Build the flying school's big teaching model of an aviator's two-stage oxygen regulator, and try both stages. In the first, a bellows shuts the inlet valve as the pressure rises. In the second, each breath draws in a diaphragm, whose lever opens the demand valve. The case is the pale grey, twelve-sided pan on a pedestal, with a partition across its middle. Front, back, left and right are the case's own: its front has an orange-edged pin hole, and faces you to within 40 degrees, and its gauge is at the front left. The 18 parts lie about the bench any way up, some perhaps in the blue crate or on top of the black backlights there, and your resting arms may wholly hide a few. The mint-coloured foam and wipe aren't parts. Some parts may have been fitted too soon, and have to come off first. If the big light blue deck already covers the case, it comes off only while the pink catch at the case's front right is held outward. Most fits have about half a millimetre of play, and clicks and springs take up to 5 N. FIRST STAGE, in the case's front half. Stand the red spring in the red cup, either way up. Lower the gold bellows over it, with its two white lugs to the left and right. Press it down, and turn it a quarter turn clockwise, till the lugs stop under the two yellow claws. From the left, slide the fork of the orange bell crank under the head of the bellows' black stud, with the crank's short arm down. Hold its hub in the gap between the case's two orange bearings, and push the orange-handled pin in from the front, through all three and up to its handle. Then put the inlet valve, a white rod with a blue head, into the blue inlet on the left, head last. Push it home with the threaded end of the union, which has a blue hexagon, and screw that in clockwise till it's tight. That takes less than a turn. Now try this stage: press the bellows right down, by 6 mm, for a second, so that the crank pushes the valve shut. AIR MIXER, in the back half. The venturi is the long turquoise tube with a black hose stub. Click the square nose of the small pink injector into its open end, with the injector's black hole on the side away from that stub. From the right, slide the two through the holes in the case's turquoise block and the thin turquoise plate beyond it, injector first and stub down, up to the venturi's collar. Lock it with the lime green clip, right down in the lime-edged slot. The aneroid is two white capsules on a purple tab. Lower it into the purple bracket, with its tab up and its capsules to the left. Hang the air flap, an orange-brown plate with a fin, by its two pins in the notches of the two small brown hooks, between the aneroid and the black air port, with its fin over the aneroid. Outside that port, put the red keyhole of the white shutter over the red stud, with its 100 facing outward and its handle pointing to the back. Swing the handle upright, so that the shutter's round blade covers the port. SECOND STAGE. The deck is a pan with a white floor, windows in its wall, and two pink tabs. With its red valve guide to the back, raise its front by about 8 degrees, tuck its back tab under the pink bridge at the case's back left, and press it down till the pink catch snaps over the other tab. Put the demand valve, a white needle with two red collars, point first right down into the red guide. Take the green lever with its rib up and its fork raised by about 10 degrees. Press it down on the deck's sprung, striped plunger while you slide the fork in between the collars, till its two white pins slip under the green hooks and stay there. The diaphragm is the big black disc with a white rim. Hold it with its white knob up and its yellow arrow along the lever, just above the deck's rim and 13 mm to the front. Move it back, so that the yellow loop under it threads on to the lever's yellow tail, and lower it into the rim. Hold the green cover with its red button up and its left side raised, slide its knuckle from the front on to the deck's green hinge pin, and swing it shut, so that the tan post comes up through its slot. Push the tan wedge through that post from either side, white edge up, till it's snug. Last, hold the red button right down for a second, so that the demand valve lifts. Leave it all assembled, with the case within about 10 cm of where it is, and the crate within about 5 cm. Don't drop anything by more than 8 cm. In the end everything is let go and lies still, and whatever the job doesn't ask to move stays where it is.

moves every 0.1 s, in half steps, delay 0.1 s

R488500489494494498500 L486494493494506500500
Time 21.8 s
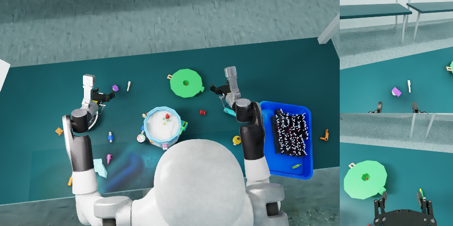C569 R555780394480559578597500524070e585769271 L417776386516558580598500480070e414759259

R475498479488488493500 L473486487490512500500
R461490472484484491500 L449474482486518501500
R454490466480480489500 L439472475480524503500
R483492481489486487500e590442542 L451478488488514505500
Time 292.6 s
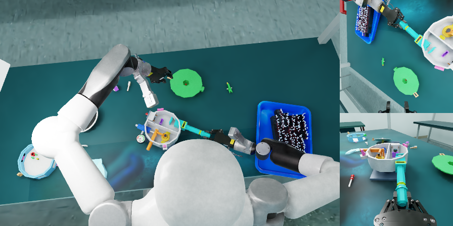C569 R536794334412527538540500592022e634717275 L493743383557581517423559478032e415685304

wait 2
R488498507
R475498511
R471498513
R475496511
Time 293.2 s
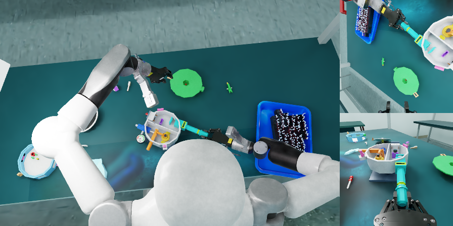C569 R533794335412527538540500592022e633718276 L493743383557581517423559478032e415685304

R480496509
R488496505
R486496507
R482496509
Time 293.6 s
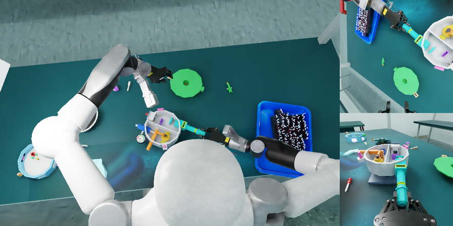C569 R531794336412527538540499592022e632719277 L493743383557581517423559478032e415685304

R478496509
R476496509
R500500500
R500500500
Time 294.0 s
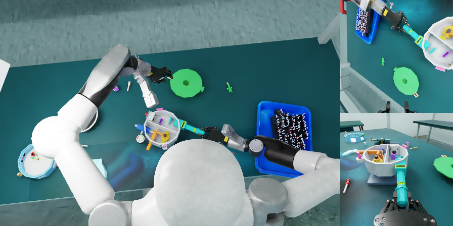C569 R530794337412528539540499592022e632720278 L493743383557581517423559478032e415685304

R508500494
R510500494
R508502496
hold
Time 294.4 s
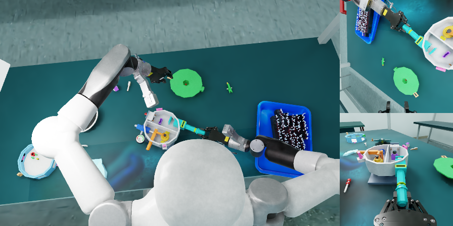C569 R530794337412527538540499592022e632719278 L493743383557581517423559478032e415685304

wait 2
R500500500498502498490
R496498502
R492498504
R488498507
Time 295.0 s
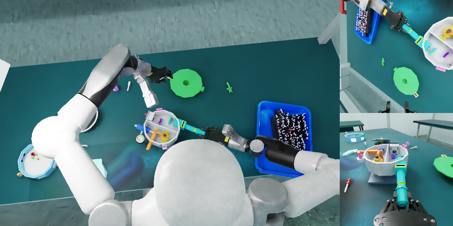C569 R530794337412528539540500592022e632719278 L493743383557581517423559478032e415685304

R486498507
R500500500
R500500500
hold
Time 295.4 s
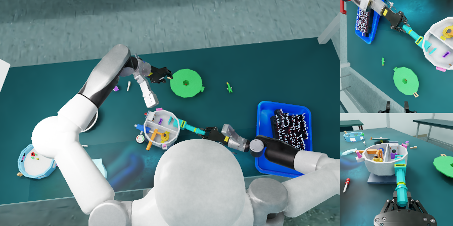C569 R530795337412528539540500591022e632719278 L493743383557581517423559478032e415685304

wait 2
R496498502
R494494502502498502490
R488494503
R484496507
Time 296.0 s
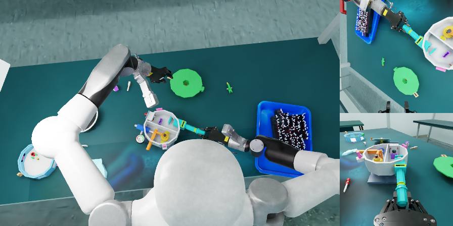C569 R530795337412528539540499592022e632719278 L493743383557581517423559478032e415685304

R500500500
R500500500
hold
hold
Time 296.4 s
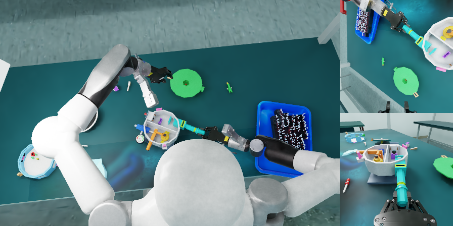C569 R530795338412527538540499592022e632720278 L493743383557581517423559478032e415685304

hold
R496496502
R492492504
R488494505
R500500500
hold
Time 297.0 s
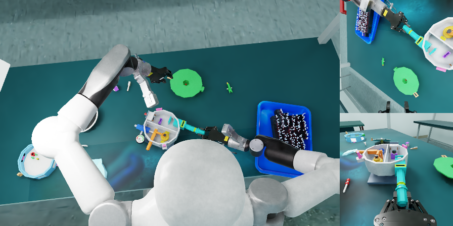C569 R530795338412527538540499592022e632720278 L493743383557581517423559478032e415685304

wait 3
R494498502
R488498503
R486498503
R500500500
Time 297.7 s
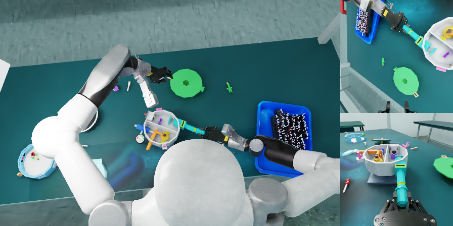C569 R530795338412527538540499592022e632720278 L493743383557581517423559478032e415685304

hold
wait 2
R504500498
R508500496
R508500496
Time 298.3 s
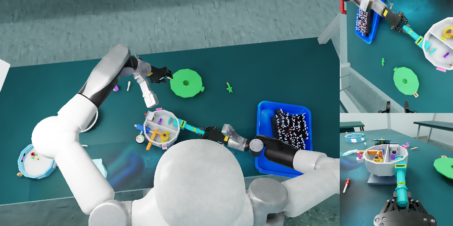C569 R530794338411527538539499592022e632720278 L493743383557581517423559478032e415685304

R506502498
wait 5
R498500504
R492498506500496500490
R490498508
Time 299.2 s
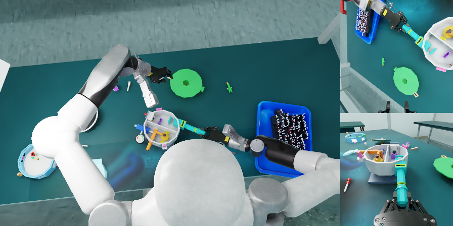C569 R530794337411527538539499592022e632720278 L493743383557581517423559478032e415685304

R486498509
R484498507
R486496507
R500500500
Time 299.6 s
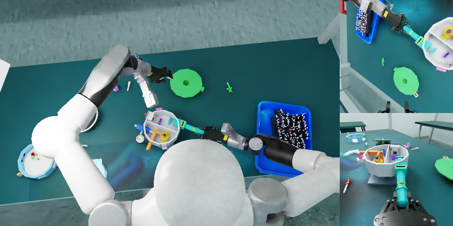C569 R529794338411527537538499593022e631720279 L493743383557581517423559478032e415685304

R500500500
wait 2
R504500498
R508500496
R508500496
hold
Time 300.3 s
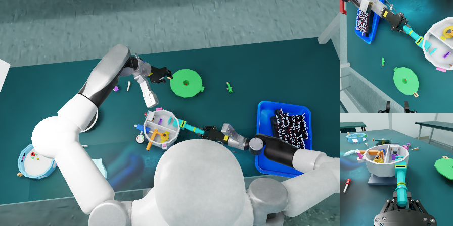C569 R529794338411527537538499593022e631720279 L493743383557581517423559478032e415685304

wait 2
R494498502
R490496506498498500490
R490494506
R488496505
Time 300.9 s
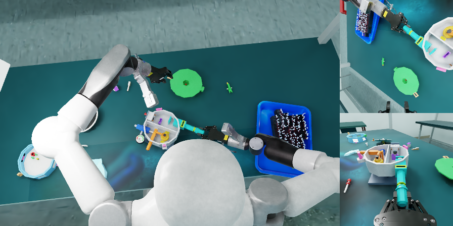C569 R529794338411527536537500593022e631720279 L493743383557581517423559478032e415685304

R484496507
R484496507
R484496507
R484496507
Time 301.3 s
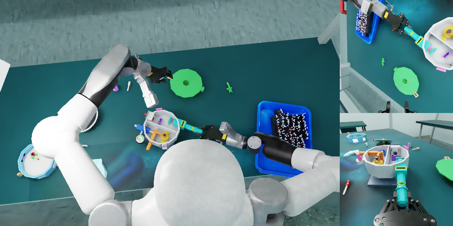C569 R527794339411527536537500593022e631721280 L493743383557581517423559478032e415685304

R486496505
R486496505
R482496507
R482496507
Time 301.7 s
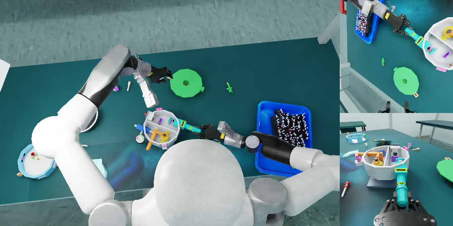C569 R525794340411527536537500593022e630721281 L493743383557581517423559478032e415685304

R482496507
R500500500
R500500500
hold
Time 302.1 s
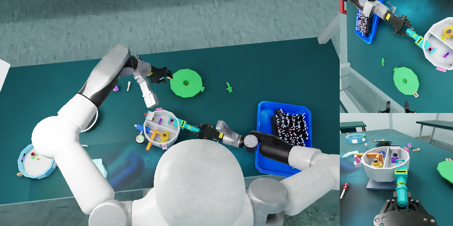C569 R524794340411527536537500593022e629722282 L493743383557581517423559478032e415685304

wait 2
R496498502
R494498502
R490498504
R486498505
R500500500
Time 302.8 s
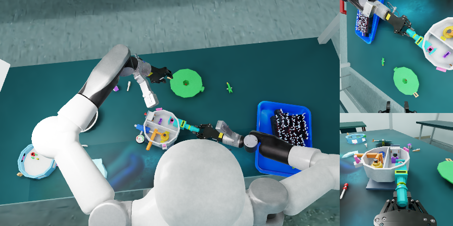C569 R523794341411527536537500593022e629722282 L493743383557581517423559478032e415685304

R500500500
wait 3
R498496502
R494494502
R490494504
R486496505
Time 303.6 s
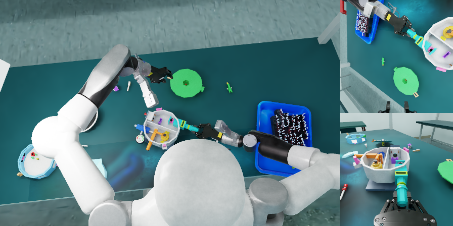C569 R522794341411527536537500593022e629723283 L493743383557581517423559478032e415685304

R488496505
R488496505
R486496505
R490496506
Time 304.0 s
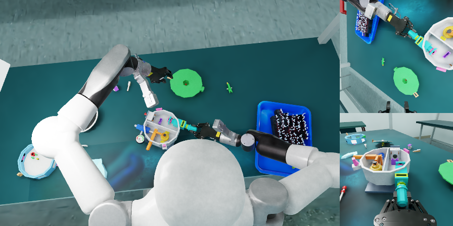C569 R520794342411527536537500593022e628723284 L493743383557581517423559478032e415685304

R490496506
R488496505
R490496506
R490496506
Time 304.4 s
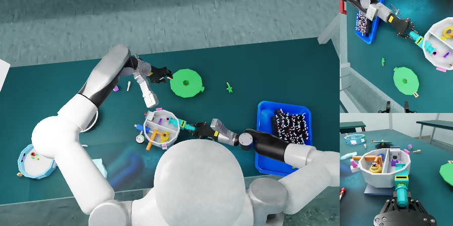C569 R518794343411527536537500593022e627724285 L493743383557581517423559478032e415685304

R486496507
R488496505
R490496506
R488498505
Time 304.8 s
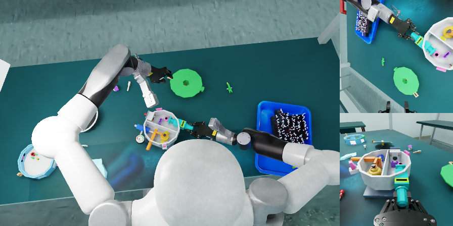C569 R516794343411527536537500593022e626725286 L493743383557581517423559478032e415685304

R490498506
R494498504
R500500500
hold
hold
hold
R494500502
R490500504
R500500500
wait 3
R500500500500500500515
R500500500500500500515
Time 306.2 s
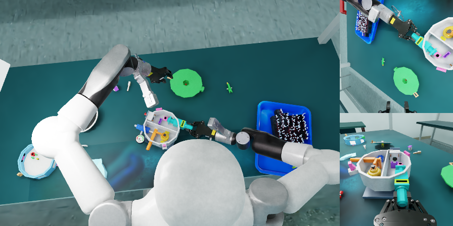C569 R515794344411527536537500593022e626725287 L493743383557581517423559478032e415685304

R500500500500500500512
hold
hold
hold
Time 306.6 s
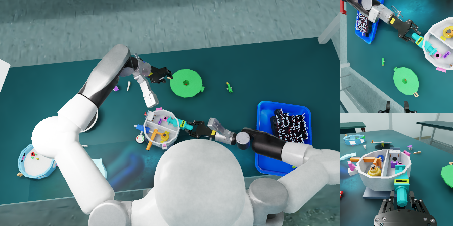C569 R515794344411527536537500593035e626725287 L493743383557581517423559478032e415685304

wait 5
R504480498
R508458496
R522428495
R530412493500502500500
R551440490494506492507
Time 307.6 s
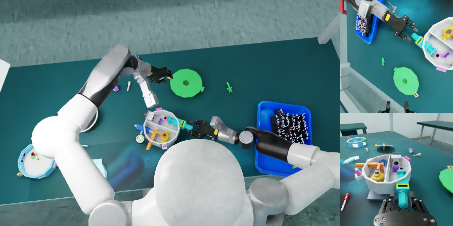C569 R518785342411528535537501593035e630720282 L493743383557581517423559478032e415685304

R565472485489508485507
R571488483485510483505
R571492481485510483500
R571496481487510483500
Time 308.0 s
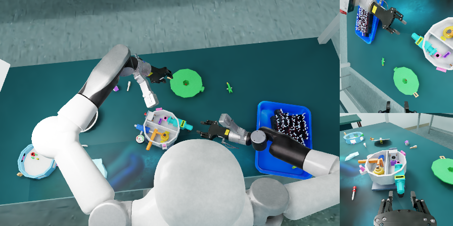C569 R531780338416541536542506590042e636710271 L493743383557581517423559478032e415685304

R567500483487510483500
R567500483485510483500
R569500481485510483500
R567500483487510483500
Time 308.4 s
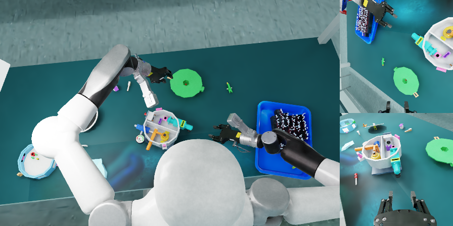C569 R545782333425556536549511586042e639703259 L493743383557581517423559478032e415685304

R567500483485510483500
R569500481485510483500
R567500483487510483500
R565500483485510483500
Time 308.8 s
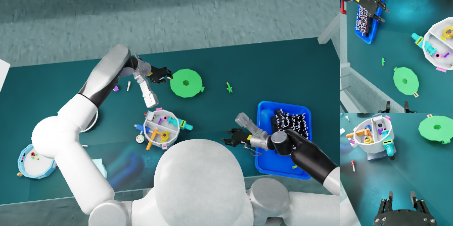C569 R559783329435569533557514581042e639697250 L493743383557581517423559478032e415685304

R567500481485510483500e495470470
R567500483487510483500e493470474
R567508475483510481500
R567506477483510481500
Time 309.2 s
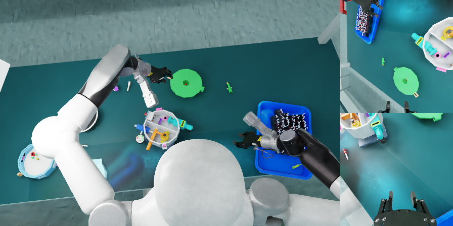C569 R573784325447580528564516575042e638693244 L493743383557581517423559478032e415685304

R565502479485510483500
R569504481485510483500
R571504479483510481500
R569504481485510483500
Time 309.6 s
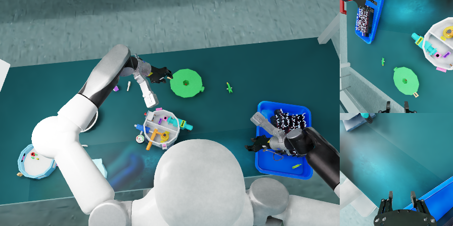C569 R586786319460589520571516568042e637690240 L493743383557581517423559478032e415685304

R567504481485510483500
R571506477483510481500
R567504479485510483500
R567504479485510483500
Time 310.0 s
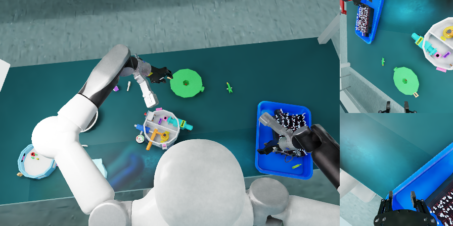C569 R601787315473596511578515561042e637688239 L493743383557581517423559478032e415685304

R569504479483510481500
R567504481485510483500
R563506481485510483500
R567506477483510481500
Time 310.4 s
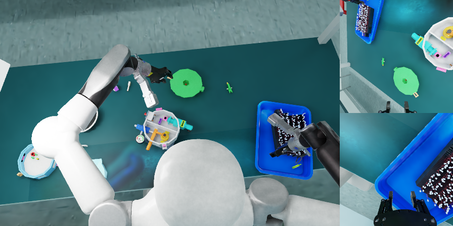C569 R615788310487599501584511553042e637687241 L493743383557581517423559478032e415685304

R563506479483508483500e499484522
R563506479483510485500e499484524
R567508471481510483500
R565508475483510483500
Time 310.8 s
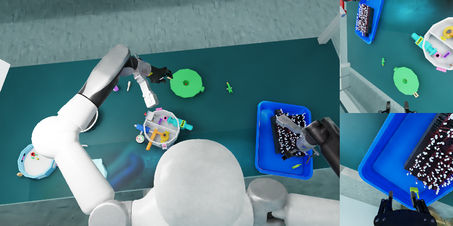C569 R629789305499599489588506546042e637686245 L493743383557581517423559478032e415685304

R553516480487508485500
R543524484488506489500
R533522486490504492500
R527518489492504494500e501498520
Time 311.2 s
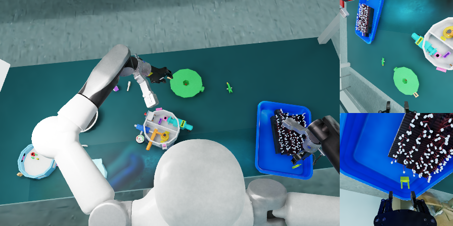C569 R640793301508597479591501541042e637687248 L493743383557581517423559478032e415685304

R514510495e499492514
R506514492
R502518498
R500518498
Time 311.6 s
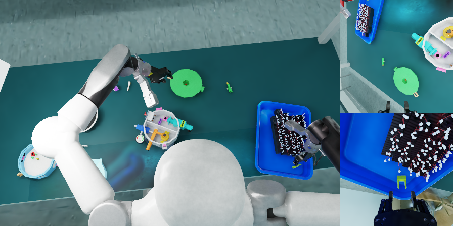C569 R643795300510597476592500540042e637687251 L493743383557581517423559478032e415685304

R498516498
R500516498
R500516500
R500514500
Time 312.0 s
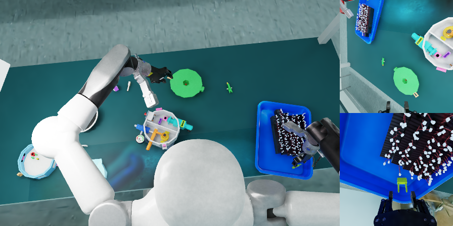C569 R643799299510597476592500540042e638689252 L493743383557581517423559478032e415685304

R500508500e498492508
Re498490508
R504500496
hold
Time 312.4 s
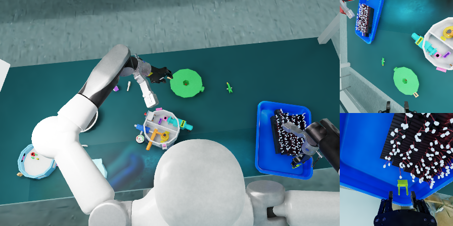C569 R642800299510597476592501540042e638688253 L493743383557581517423559478032e415685304

hold
hold
R504510498
R508520496
R504524490
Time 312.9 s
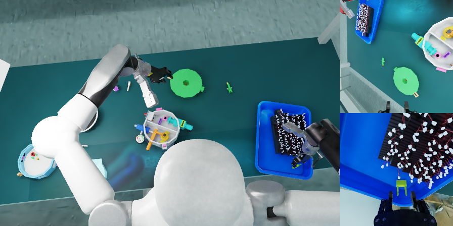C569 R643801300510597477592500540042e638688253 L493743383557581517423559478032e415685304

R502518492
R500514494
R500516494
R498518494
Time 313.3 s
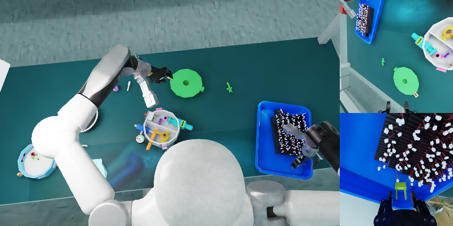C569 R644805299510597477592500540042e638690254 L493743383557581517423559478032e415685304

R498516494
R498514494
R500510496500500500460e500496508
R498506498500500500460e500494508
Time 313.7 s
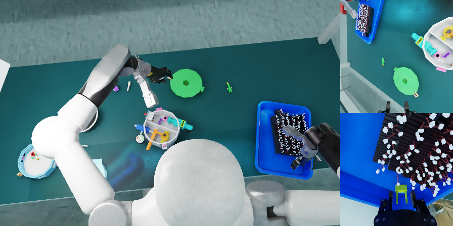C569 R644807298510597477592500540036e638691255 L493743383557581517423559478032e415685304

R502500494498500500471
R500500496498500500477
R500500500500500500477
R500500500500500500477
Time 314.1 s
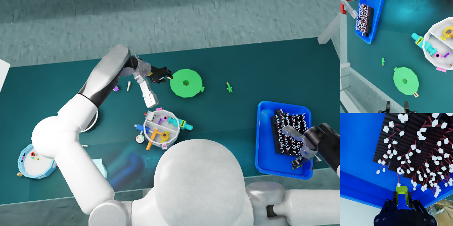C569 R644808298510597476592500540024e638690256 L493743383557581517423559478032e415685304

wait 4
R500478500 L499506480500502496489
R500454500 L498510460498506490489
R488446505504498504490 L495516442497508486492
R474450509508496510490 L495520434497510484500
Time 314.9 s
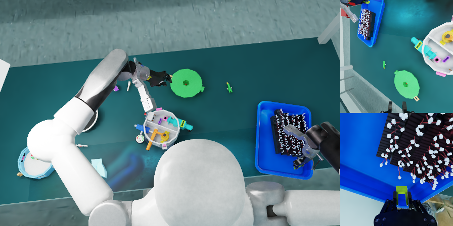C569 R644802297509597476592501540024e637686254 L493744377561578515425563480023e411686301

R474458509508496510490 L495518440497508486500
R463470512509496512490 L495518440497508486500
R447482516513494519490 L497518432497510484500
R445488511513492521490e491474488 L495520434497510484500
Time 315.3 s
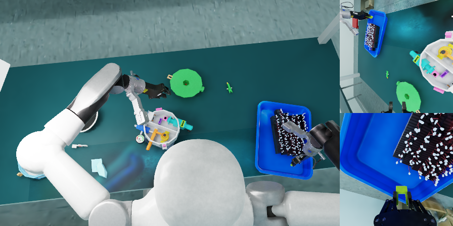C569 R636795300500598483590508543024e635680251 L492748364570571510431570484021e402691294

R445486509513494521490e491478488 L495518434497510484500e462540460
R444486507511494521490 L495520430497510484500e464542458
R445488509511494519490 L497520434497508482500
R445488511513494519490 L497518434495508484500
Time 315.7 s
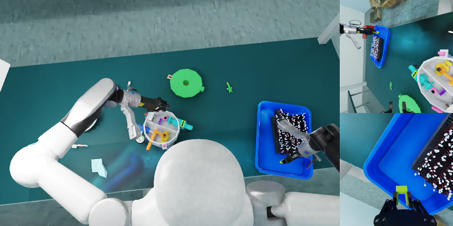C569 R624793302485599492586517549024e634676248 L491751350578562503439578487021e394698286

R441488511513492523490 L495520430495510484500
R445488509511494521490 L495518434497510484500
R441486511513494521490 L503522436497508486500
R433484513515492525490e501512478 L511524436497508486500
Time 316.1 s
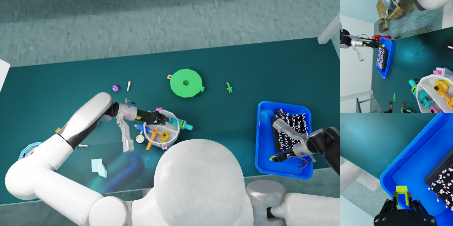C569 R612790305470595500580525555024e634675245 L491755337585553496447584490021e390703279

R447488510511494521490e503514482 L510520450497506488500
R443488515513494521490 L519518475496502494500
R431486513515492525490 L531518489
R444490507511494519490 L528516493
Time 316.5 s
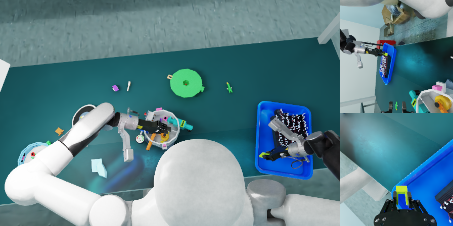C569 R600787308455589507572531562024e634677243 L494759329588547493452587489021e388706276

R445490509511494519490 L514508495
R433486515515492525490 L504502496
R444488509511494521490
R444490507511494521490
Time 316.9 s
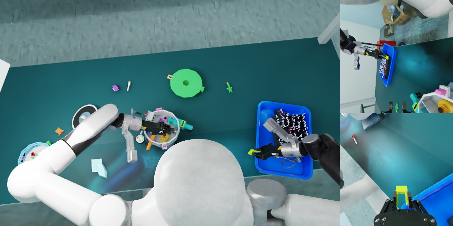C569 R589785310443581512565535567024e635679243 L496760329588547493453587490021e389707278

R433486513515492525490
R444490509511492521490
R444488509509494520490
R433486513513492525490
